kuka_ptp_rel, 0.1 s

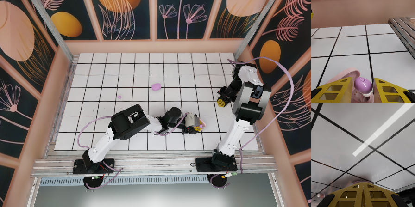R joints -18 117 91 -84 -12 30, 302 -365 83, -26 30 -92, -77 -64 1, 0. L joints -63 135 69 51 31 11, 191 -240 54, -7 -97 -23, -99 8 -6, 20. Camera -164 1 953, 48 -1 -88, -2 -100 0

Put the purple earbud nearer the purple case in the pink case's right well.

L: PTP_REL {A1 -0.04, A2 -0.07, A3 -0.09, A4 0.16, A5 -0.09, A6 -0.06}
L: GRIP(16.3)
